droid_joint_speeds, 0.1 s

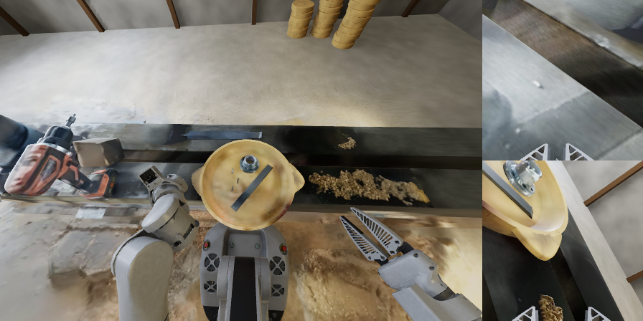R joints -122 -45 20 -115 -11 9 22, 274 -302 110, 85 39 -35, 50 -40 77, 33. L joints 65 -22 -10 -93 -14 51 58, 399 310 27, 50 50 -71, 70 -71 0, 9. Base. Camera 215 3 563, 45 4 -89, 4 -100 -2

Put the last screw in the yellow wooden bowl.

[0.00, 0.00, 0.00, 0.00, 0.00, 0.00, 0.00, 0.72, -0.03, -0.02, 0.00, -0.07, 0.00, 0.07, 0.03, 0.97, 0.000, 0.000, 0.00]
